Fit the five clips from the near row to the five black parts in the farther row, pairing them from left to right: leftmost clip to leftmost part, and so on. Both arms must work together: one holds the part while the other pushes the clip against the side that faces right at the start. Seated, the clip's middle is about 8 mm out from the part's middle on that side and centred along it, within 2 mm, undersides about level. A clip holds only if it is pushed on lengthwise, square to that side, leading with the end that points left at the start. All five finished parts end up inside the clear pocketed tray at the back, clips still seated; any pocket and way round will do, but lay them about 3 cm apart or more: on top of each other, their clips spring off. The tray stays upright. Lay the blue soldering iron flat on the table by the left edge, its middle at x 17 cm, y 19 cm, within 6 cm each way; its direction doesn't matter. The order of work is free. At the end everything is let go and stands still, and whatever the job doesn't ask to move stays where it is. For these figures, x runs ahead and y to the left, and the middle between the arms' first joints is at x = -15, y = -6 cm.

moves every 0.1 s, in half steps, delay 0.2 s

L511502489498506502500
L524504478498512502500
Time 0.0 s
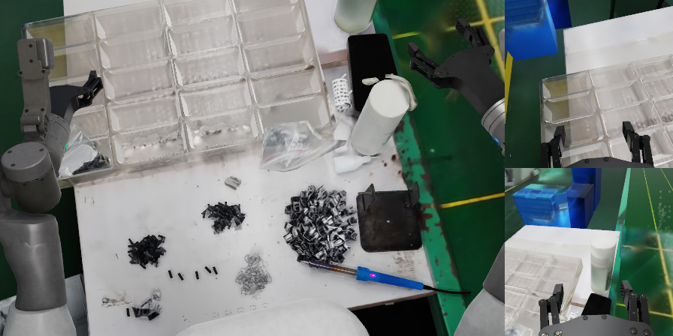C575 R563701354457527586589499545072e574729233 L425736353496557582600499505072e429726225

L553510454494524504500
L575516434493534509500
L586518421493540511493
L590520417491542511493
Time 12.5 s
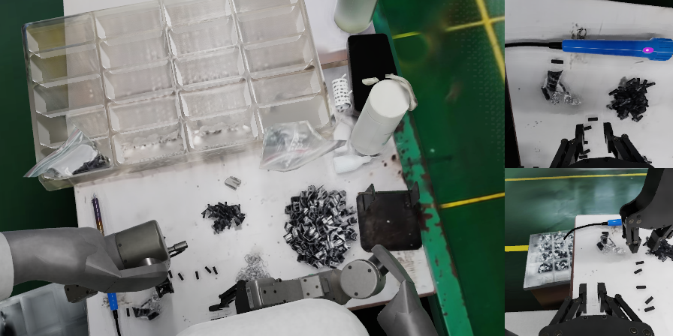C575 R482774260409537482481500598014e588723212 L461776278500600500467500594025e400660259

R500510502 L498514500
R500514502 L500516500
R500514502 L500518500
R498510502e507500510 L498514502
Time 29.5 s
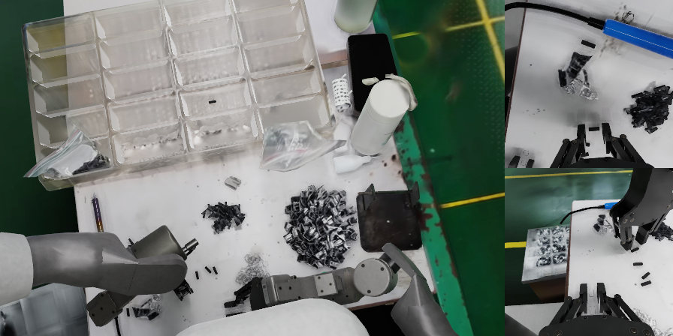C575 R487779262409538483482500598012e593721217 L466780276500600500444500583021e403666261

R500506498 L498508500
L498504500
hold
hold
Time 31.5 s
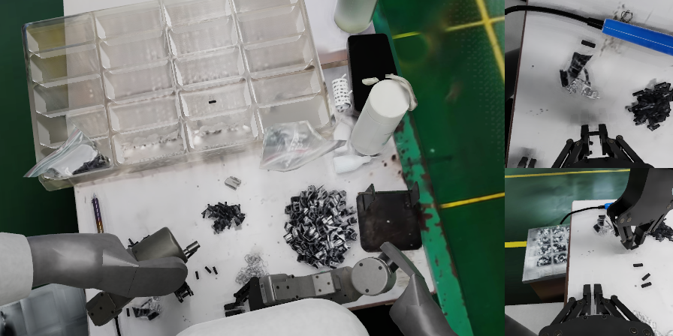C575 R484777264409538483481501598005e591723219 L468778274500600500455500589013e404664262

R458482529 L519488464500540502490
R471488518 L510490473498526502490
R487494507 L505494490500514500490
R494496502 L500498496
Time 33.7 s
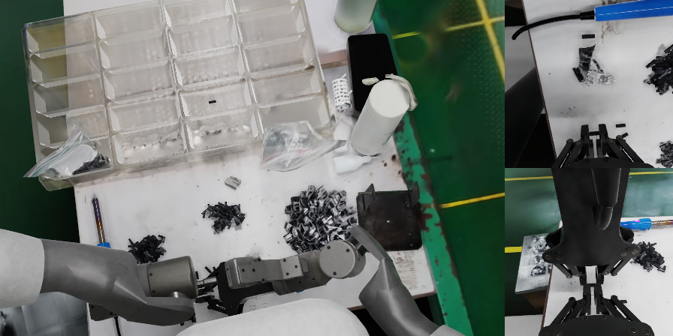C575 R474774268409538482481500598005e585726223 L471775267500600500480500598013e407660265

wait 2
R500500500500498500514
R504500502500498500507
R506500502500500500506
R510502499
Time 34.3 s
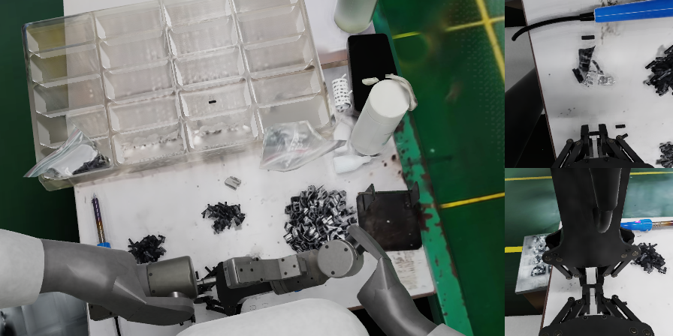C575 R473773268409538481480500598012e585726223 L471775267500600500480500598013e407660265

R516502503
R522502502
R516504501
R508504499
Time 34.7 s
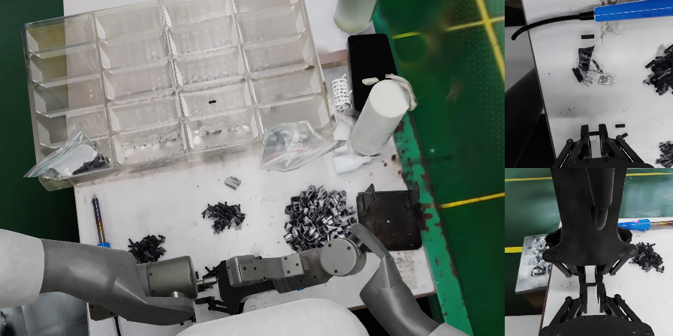C575 R475773269409537482480500598012e586726223 L471775267500600500480500598013e407660265

R506504500
R506504500
R506504500
R506504498
R506504498
R502502498
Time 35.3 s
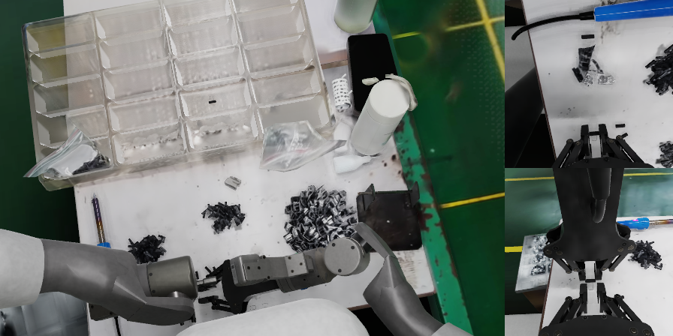C575 R476773269409538482480500598012e586725223 L471775267500600500480500598013e407660265

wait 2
R514502497 L495496514500492500490
R523502492 L490492529502482500490
R539504487 L479486564504466498490
R549504482 L471480587506454498490
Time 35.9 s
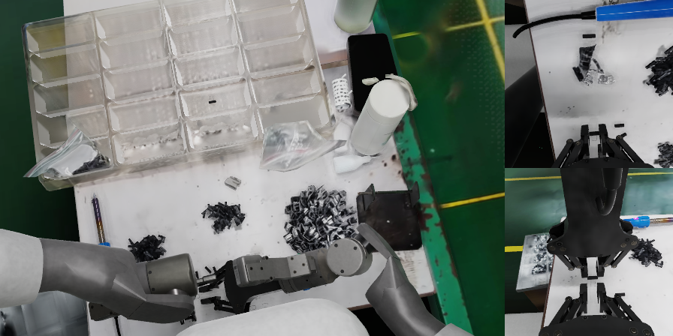C575 R479773268409538482480500598012e589724221 L470774271501600500471500596013e405660263

R557508482 L466474603508446497490
R557506480 L468474603508446497490e489480489
R545506484 L466474605508446497490e498478496
R531504488 L464474605508448497490
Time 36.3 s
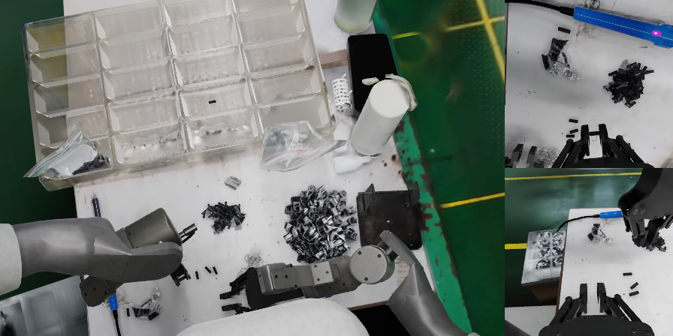C575 R489774264409538482480500598012e595721218 L464769289502600504437498578013e402658260

R515502493 L466476605508446497490
R506502496 L466476605508446497490
L466480605508448497490
L466484605508448497490
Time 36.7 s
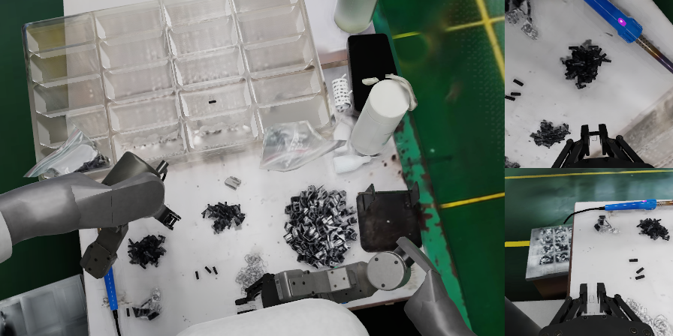C575 R492775263409538482480500598012e597719217 L458765307502600508414498551013e402657261

L468490605508446499490
L468494603508446499490
L470496601506448498490
Re510496505 L468498601506446498490
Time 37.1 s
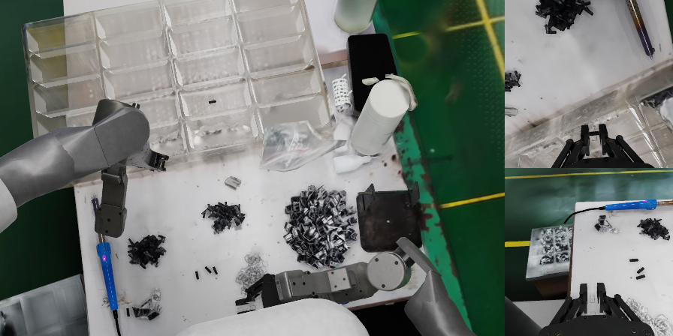C575 R492775263409538482480500598012e598719217 L452763328500599514401498514013e407658265

Re510496505 L473516588506456498490
L479534570504466498490
L487562543502482500490
L492580527
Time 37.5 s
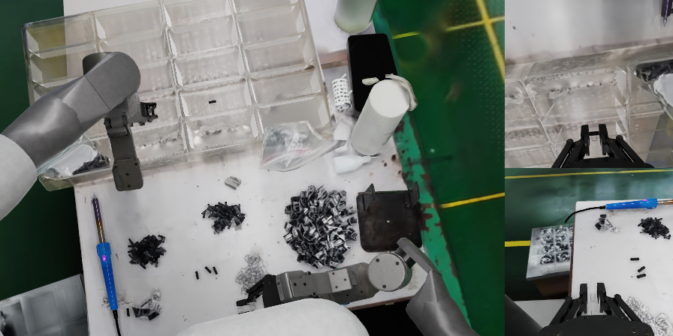C575 R493775263409538482480500598012e598719217 L447767347497599517402500481013e416664271

L495568508
L494548502
L494530504
L496524500
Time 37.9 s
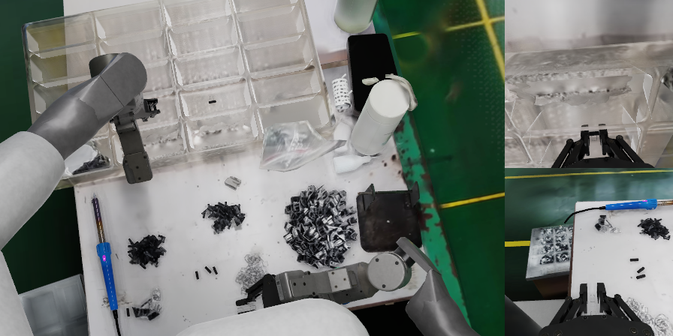C575 R492775263409538482480500598012e598719217 L446778350497598517402500479013e422672273

L496514500498500500514
L498506498498500500509
L496502500500500500506
hold
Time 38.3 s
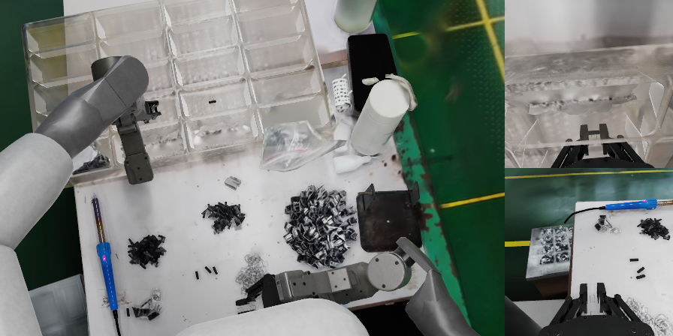C575 R492775263409538482480500598012e598719217 L446780350497599517402500479022e424674274

hold
L496502498
L496502498
hold
hold
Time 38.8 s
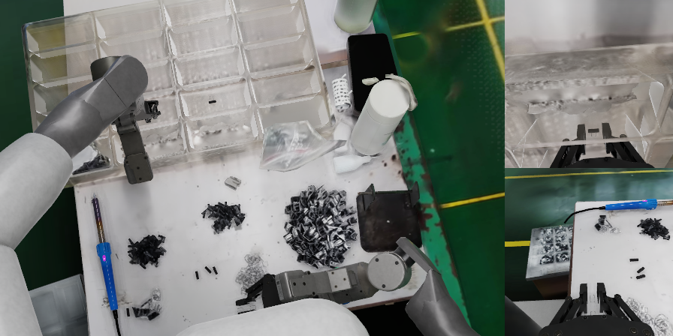C575 R492775263409538482480500598012e598719217 L446780350497599517402501479022e423673274

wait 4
L502484498
L502470494
L504438494
L505414490500502500500
L507422489500514500500
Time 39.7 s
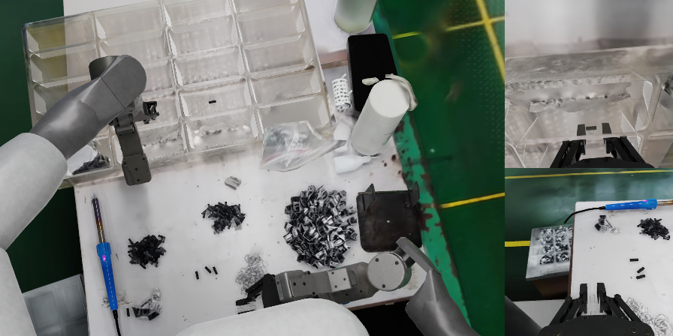C575 R492775263409538482480500598012e598719217 L446773348496599516402500480022e419668272

L509444485500524500500
L513468461498536502500
L517482438496546504500
L526494416492550503500
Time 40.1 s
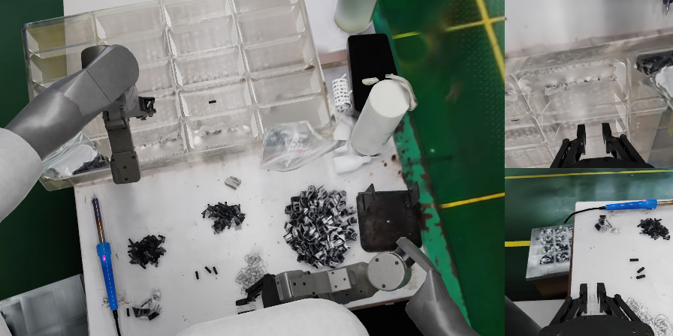C575 R492775263409538482480500598012e598719217 L447763344498599516400499496022e414661270

L529498405492550503500
L530502401494552502500
L532504401494554502500
L534510401492552503500
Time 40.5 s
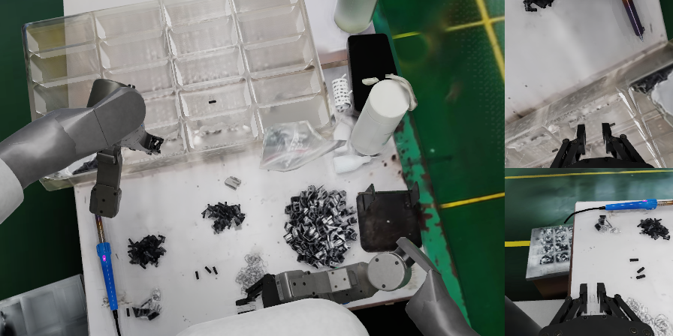C575 R492775263409538482480500598012e598719217 L453763323501599512408496539022e406657264

L537512405492552503500
L541518407492552503500
L543522408494552504500
L545526408494552504500
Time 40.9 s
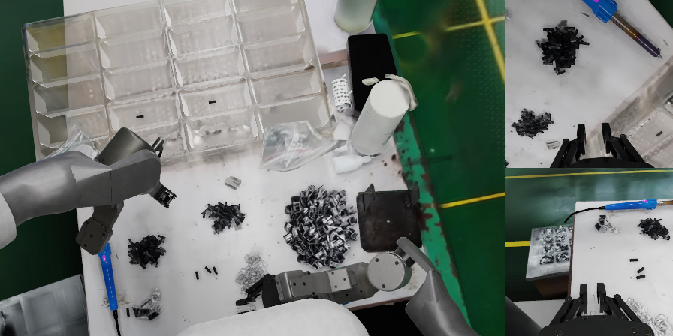C575 R492775263409538482480500598012e598719217 L460766307502600508426496567022e404656262

L547526406492552503500e528490524
L538526417492548503500e532488528
L529522432494546504500
L520520446496532504500
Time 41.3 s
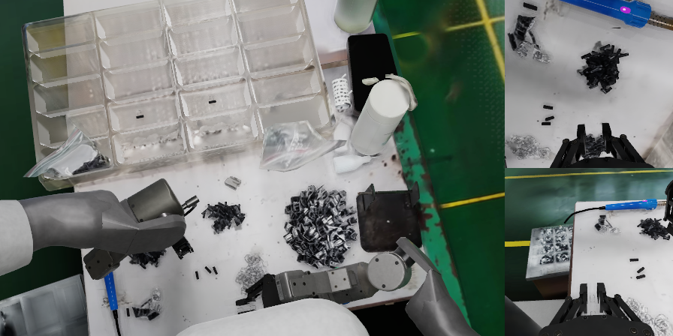C575 R492775263409538482480500598012e598719217 L469772287501600503460498592022e408656266

L517518457496522502500
L511518467498518502500
L508516469498516500500
L503510482498510500500
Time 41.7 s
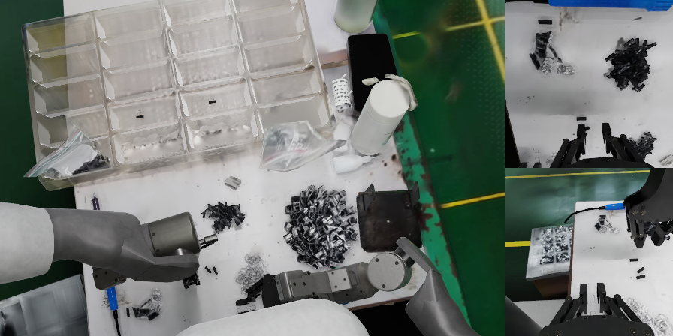C575 R492775263409538482480500598012e598719217 L472775280500600501475499597022e411656268

L502502494
hold
hold
hold
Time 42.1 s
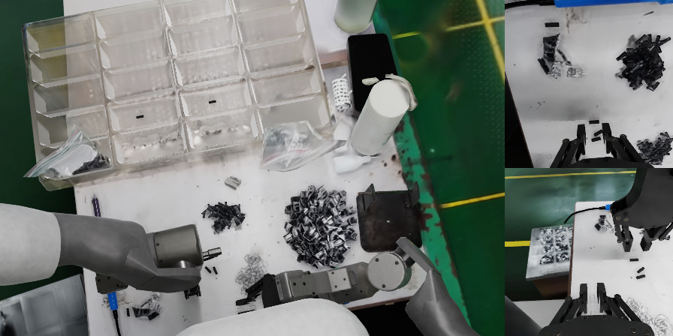C575 R492775263409538482480500598012e598719217 L473776277500600500479500598022e413657269

R502508500500502500500 L500508504
R502516500 L498516504
R502514498 L500514500
R500512498 L500512498
R500512500 L500512502e494522496
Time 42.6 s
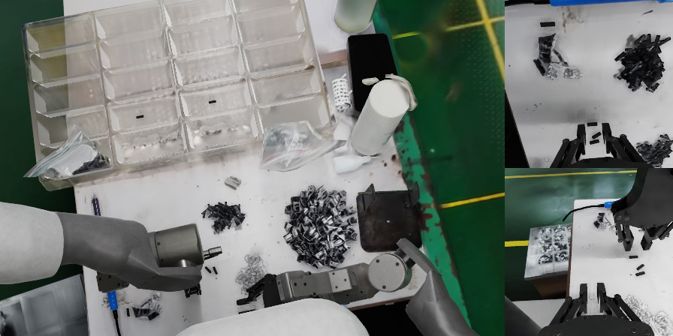C575 R493777263409538482481500598012e598719217 L473778278500600500479500598022e413658269

R500512500 L498512502e492522495
R498512500 L502512500
R498512500 L500512500
R500508498 L500508502
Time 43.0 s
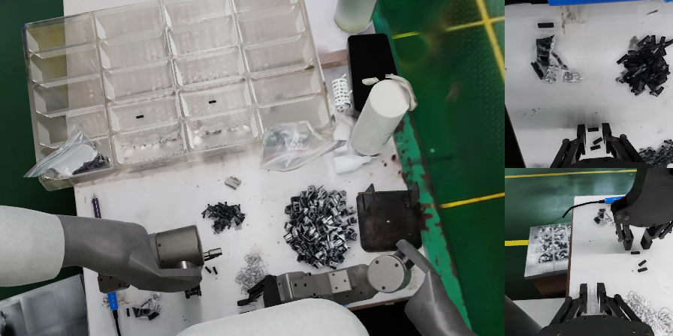C575 R493779263409538482481500598012e597720218 L473781278500600500479500598022e413661269

R500506500 L502506500
R498504500
hold
hold
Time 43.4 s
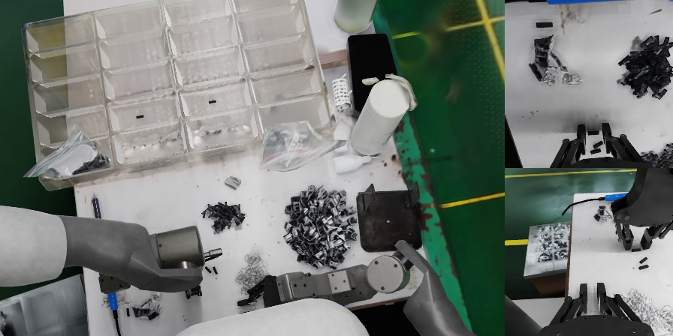C575 R493780263409538482481500598012e597720218 L473782277500600500479500598022e413662269

hold
R500502498500502500487 L500500502500500500486
R500502498500502500487 L500500502500500500486
R502500496500500500495 L500500500500500500492
L500500500500500500495
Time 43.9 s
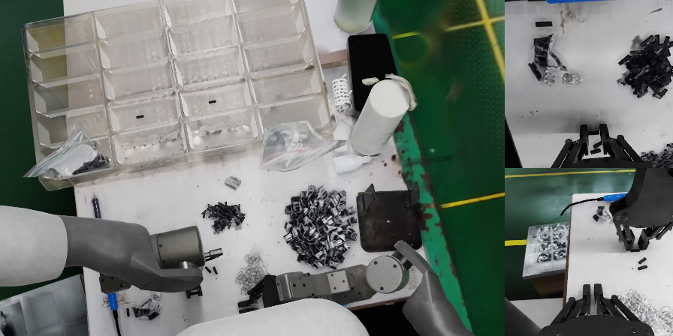C575 R492780263409538483482500598005e597720218 L473782278500600500479500598013e413662269

L500500500500500500495
L500500500500500500495
R500492498 L500494500
R500486500 L500488500
R490482505 L498482494
R483480507 L497476488
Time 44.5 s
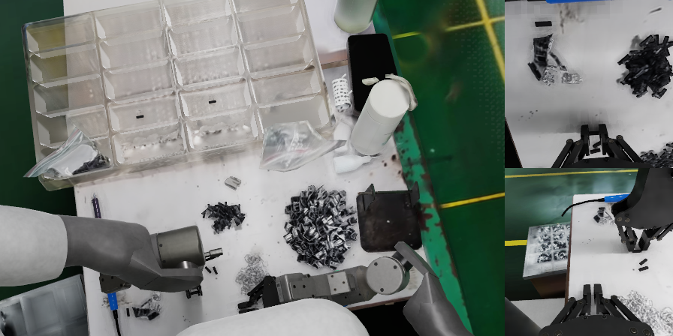C575 R492779263409538483482500598005e597720218 L473781278500600500479500598013e412661269

R461480513 L496478476
R443484518500498502496 L497484466
R440484523 L497486460500502500490
R444486522 L495486460
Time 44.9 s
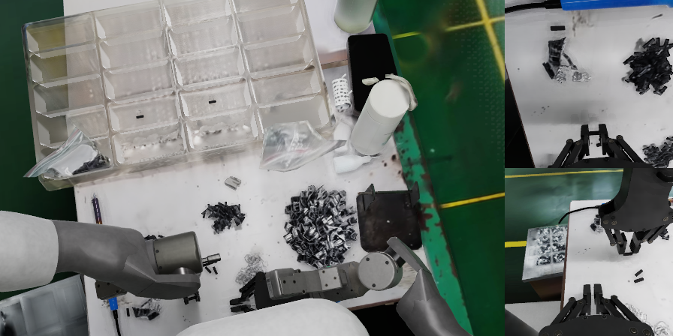C575 R484775266409538483481500598005e593722220 L472777272500600500479500598013e410660267

R459490515500498500496 L496490470
R473492510 L496494480
R488498505 L497498490
R494498500 L498500494
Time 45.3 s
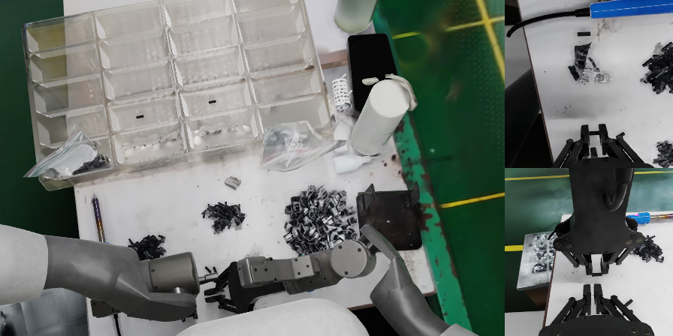C575 R477774269409538482481500598005e588725223 L472775268500600500480500598013e408660266

L498500496
L498500496
L498500496
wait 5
R498500500
R494500498
R492500497
R492500499
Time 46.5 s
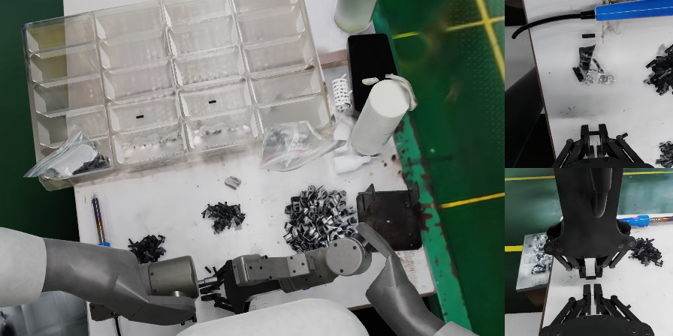C575 R476774268409538482480500598005e587725224 L471775267500600500480500598013e407660265

R492502499
R490500499
R490500499
R492500499
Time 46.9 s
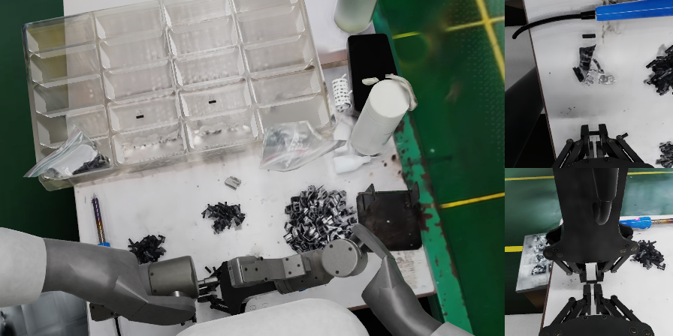C575 R474774268409538482480500598005e586726224 L471775267500600500480500598013e407660265

R496500500
hold
hold
hold
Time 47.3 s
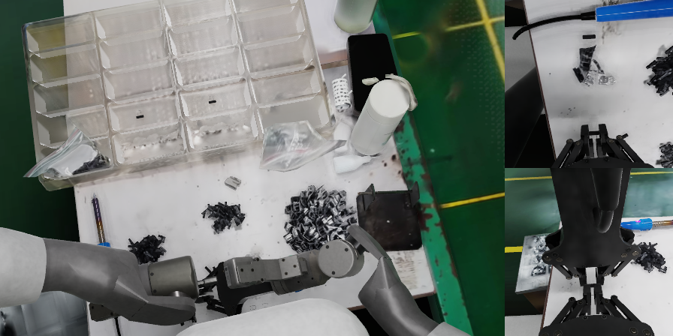C575 R474774268409538482480500598005e586726224 L471775267499600500480500598013e407660265

R500500500500500500514
R502500502500500500507
R506500502500500500506
R508500501
R514500503
R520500504
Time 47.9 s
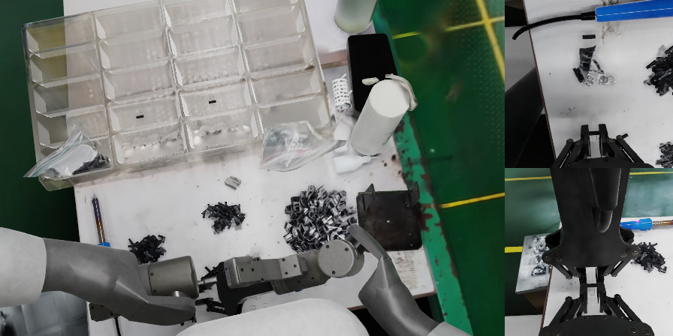C575 R474774268409538482480500598012e586726224 L471775267500600500480500598013e407660265

R514500503
R506500500
hold
hold
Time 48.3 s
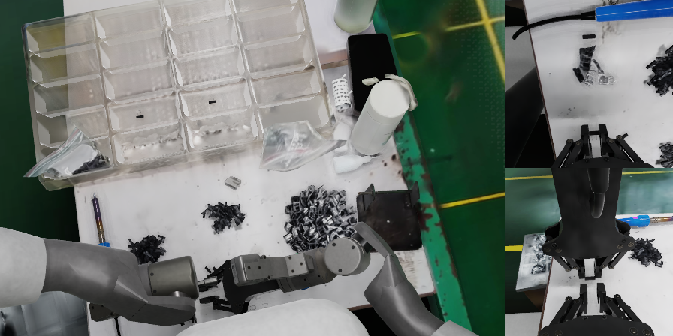C575 R476774269409538482480500598012e588725224 L471775267500600500480500598013e407660265

hold
R518500497 L497496516500492500490
R534502493 L494492531502484498490
R551504490 L487484565506468498490
R563504485 L481478590506454498490
R569506485 L478474606508448497490
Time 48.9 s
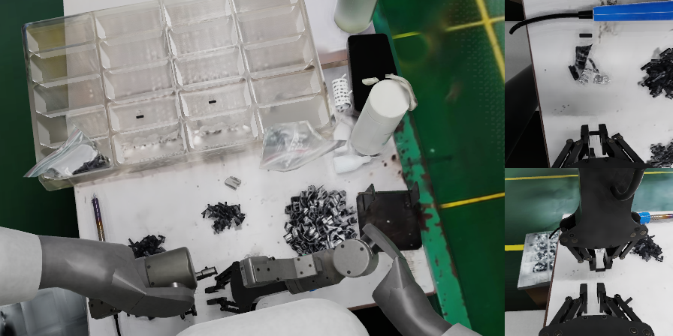C575 R484774267409538482480500598012e593722221 L470773275501600501463500593013e405660263

R567506485 L478472606508446497490
R555504488500502500500 L480472608508446497490e504478504
R543502491 L478474608510448497490e511476509
R524502494 L474476608510448499490
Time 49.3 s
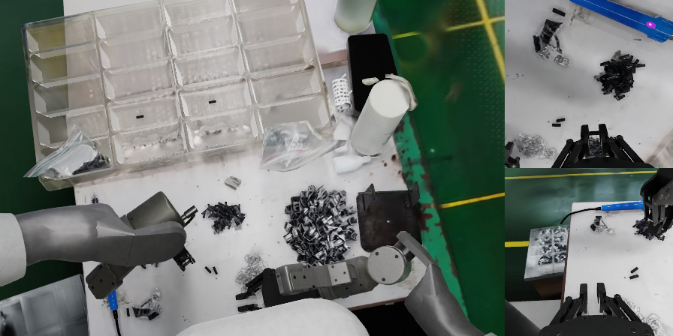C575 R496774265409537482481500598012e599719218 L466768295503600505429498571013e404658262

R508502497 L476478604506446498490
L478480608508448497490
L476482608508448499490
L476488604506448498490
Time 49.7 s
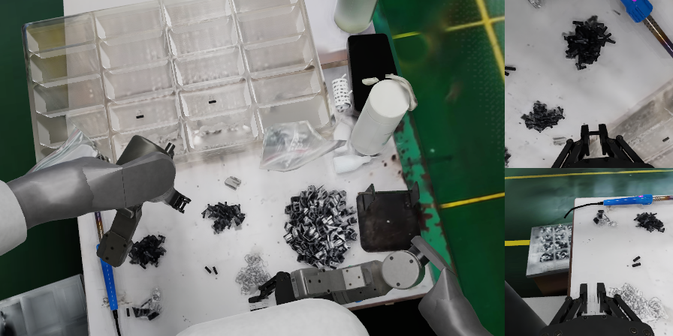C575 R498775264409538482481500598012e601717217 L462764314502599510409497542013e407656265

L476494606508448497490
Re509496507 L474498604508446499490
Re509496507 L476498600506448498490
L481516586506458498490
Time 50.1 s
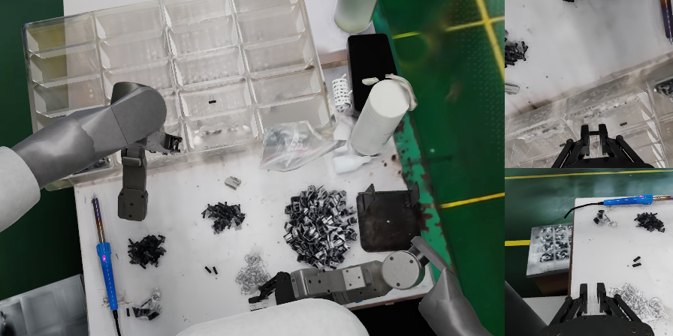C575 R498775264409538482481500598012e601717217 L457762338499599515400499499013e415660270

L484532571504466500490
L489562541500482500490
L492578527
L495568508
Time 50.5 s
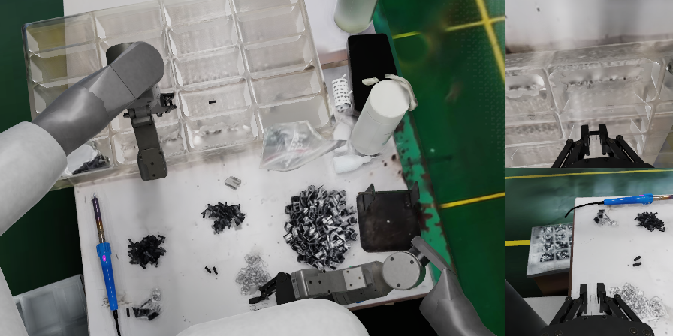C575 R498775264409538482481500598012e602717218 L454770351497598517402501480013e423667275

L496548502
L496530502
L496524500
L496514500500500500514
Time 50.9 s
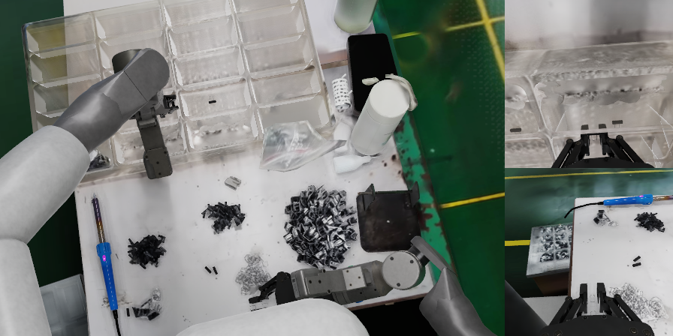C575 R498775264409538482481500598012e602717218 L454779352497599517402500479013e428673276

L498506498500500500509
L498502498500500502505
hold
hold
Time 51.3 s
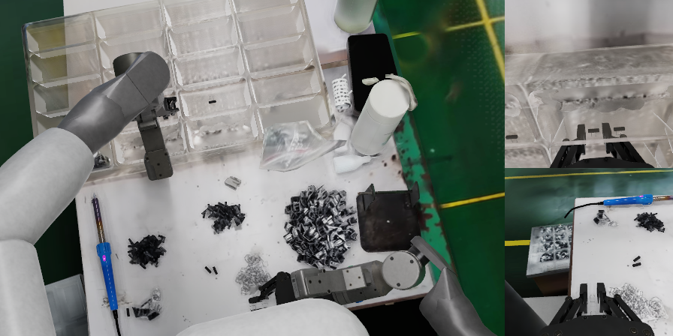C575 R498775264409538482481500598012e602717218 L454780352497598517402501479021e429674276

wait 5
L500484498
L500470496
L502438494
L505416490500502498500
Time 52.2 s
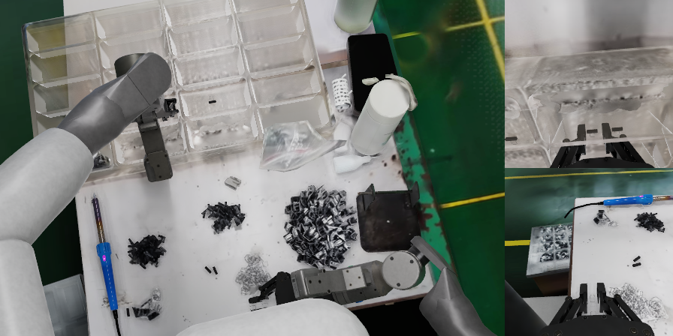C575 R498775264409538482481500598012e602717218 L454778351496599517402499480021e427672275

L507424489500510498500
L507444483498516498500
L512468451496526500500
L518482422494534502500
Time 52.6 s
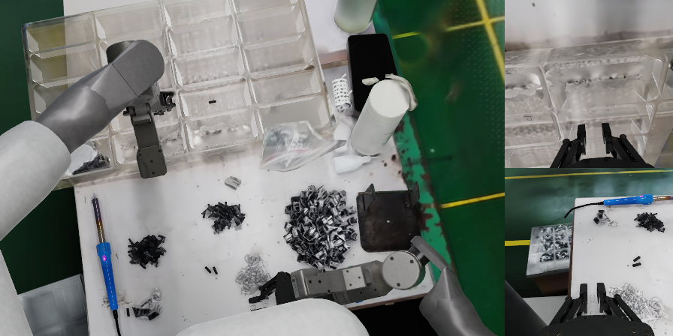C575 R498775264409538482481500598012e602717218 L455764346497599516401499488021e419663273

L526496394492538501500
L527500386492540501500
L531506383492540501500
L535510383492542501500e466504475
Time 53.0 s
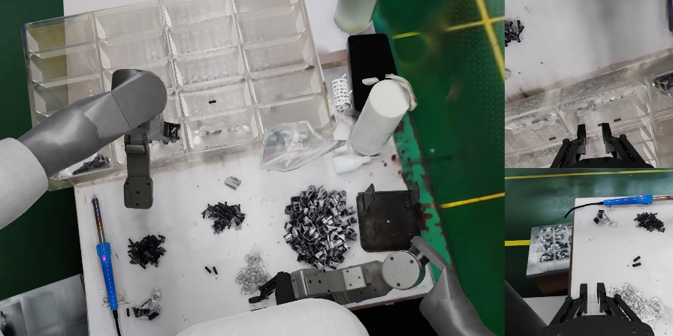C575 R498775264409538482481500598012e602717218 L460763326499599512401497516021e411659268

L541518384490542501500e477512482
L547524388490540501500
L552528390492540501500
L552532390490540501500
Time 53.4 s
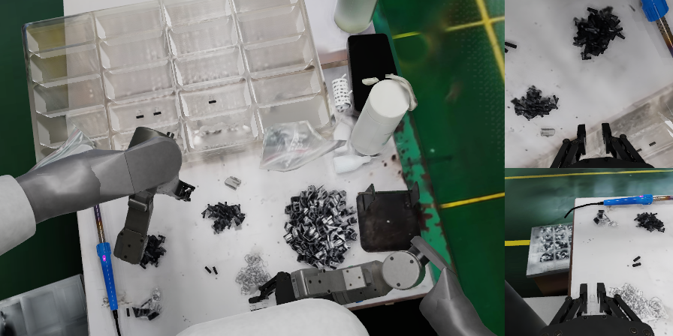C575 R498775264409538482481500598012e602717218 L468767304500600507411497545021e408660266

L545530406490536501500
L534526423492530501500
L521522440494520500500
L516520451496516500500
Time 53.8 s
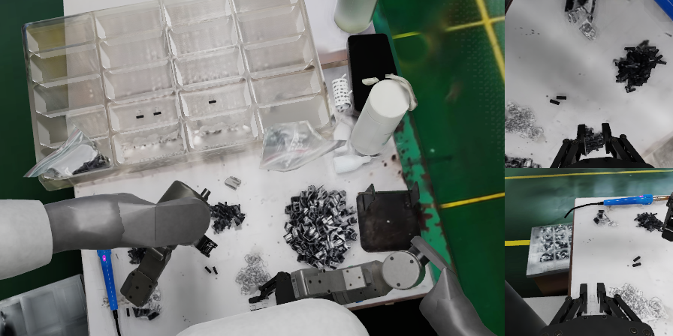C575 R498775264409538482481500598012e602717218 L475772288500600503422499563021e409662267

L509518463498512500500
L507516467496510500500
L505510482498506500500
L503504492
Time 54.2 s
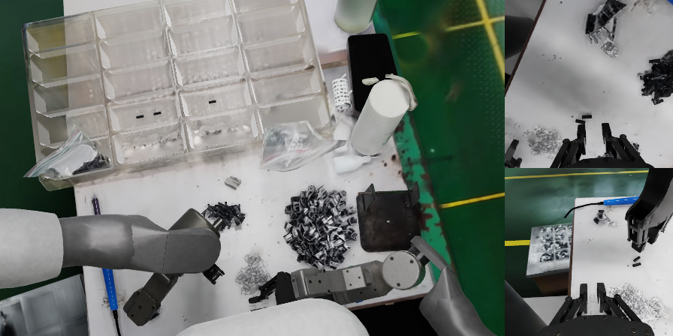C575 R498775264409538482481500598012e602717218 L478776280500600500429500570021e411665268

L500500498
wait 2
R500508500 L500510500
R502516500 L500516500
R502514500 L500514500
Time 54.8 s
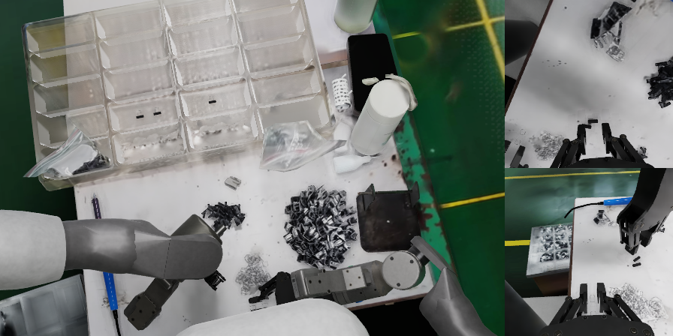C575 R498775264409537482481500598012e602717218 L478777279500600500430500571021e411666268

R500512500500502500500 L502512500
R498512500 L502514500
R500514498 L500514500
R500514498 L500512500
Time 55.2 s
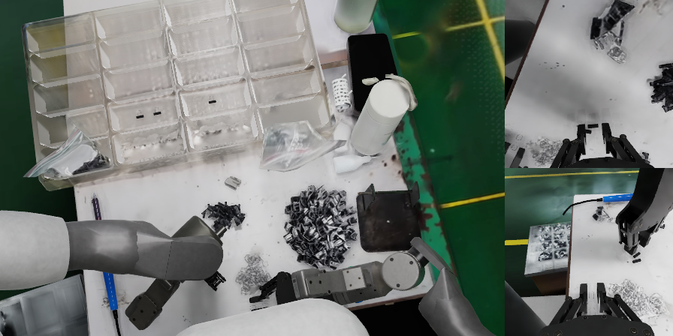C575 R498778264409537483482500598012e601717218 L478779279500600500430500571021e412667268

R500512500 L500512500
R500510500 L500510500
R500508500 L500508500
R498504498 L502504500
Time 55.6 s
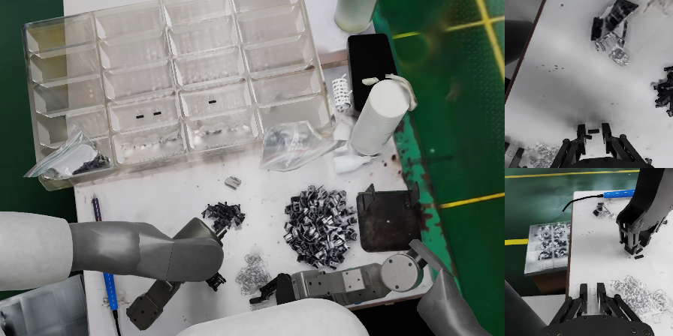C575 R498780264409537483482500598012e601718218 L478782279500600500430500571021e412669268

hold
hold
hold
R500502500500502500487 L500502502500498500487
R500502500500502500487 L500502502500498500487
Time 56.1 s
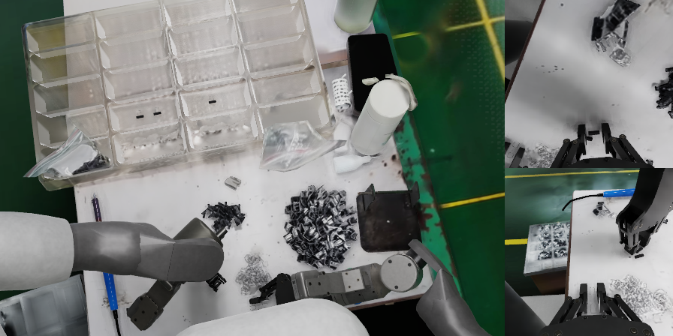C575 R498780264409537483482500598012e600718218 L478782279500600500430500571020e412669268

R502502498500500500495 L500502500498500500493
L500500500498500500495
L500500500500500500495
L500500500500500500495
